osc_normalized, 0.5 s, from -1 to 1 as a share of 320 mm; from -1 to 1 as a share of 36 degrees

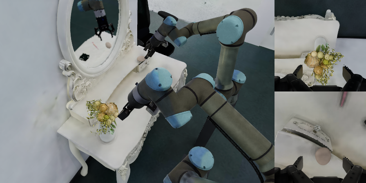R 619 -249 149, 42 27 -86, -55 84 0, 87. L 370 369 407, 47 0 -88, -2 100 -1, 87. Camera 60 790 1158, 33 -55 -77, -85 -52 1

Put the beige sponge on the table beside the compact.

[0.041, 0.031, -0.081, -0.010, 0.012, 0.000, -0.54, 0.000, 0.000, 0.000, 0.000, 0.000, 0.000, -1.00]
